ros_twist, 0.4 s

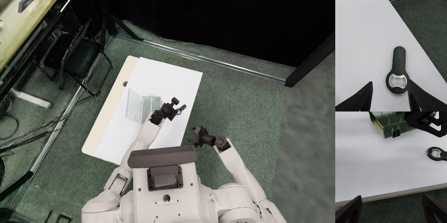R 379 -164 76, 48 72 -51, 83 -55 0, 74. L 556 -86 73, 48 -55 -68, -76 -65 -2, 43. Camera 60 -12 1283, 37 -2 -93, -9 -100 -1

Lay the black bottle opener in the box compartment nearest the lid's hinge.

right_twist: {linear: {x: -0.004, y: -0.002, z: -0.001}, angular: {x: 0.00, y: 0.01, z: 0.00}}
right_gripper: {position: 0.075}
left_twist: {linear: {x: 0.010, y: -0.030, z: -0.022}, angular: {x: 0.04, y: 0.07, z: -0.09}}
left_gripper: {position: 0.044}
